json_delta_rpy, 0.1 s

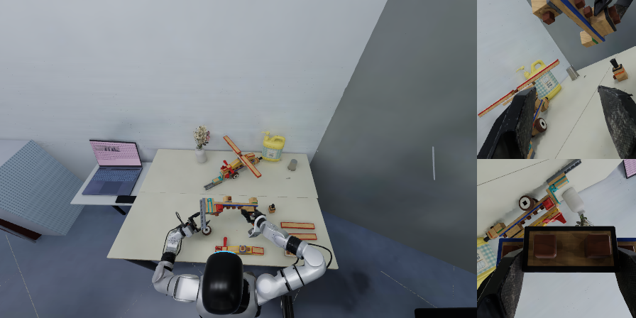R 328 -78 214, 73 51 -45, -25 81 53, 63. L 303 139 184, 51 -83 23, -62 -54 -56, 51. Camera -57 -44 1066, 65 2 -76, 3 -100 -1

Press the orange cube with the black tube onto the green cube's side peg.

{"right": {"position": {"x": -4.9, "y": 5.1, "z": -1.9}, "rotation": {"roll": 1.1, "pitch": 3.9, "yaw": -0.5}, "grip": 0.28}, "left": {"position": {"x": -0.2, "y": -0.3, "z": -0.1}, "grip": 0.62}}
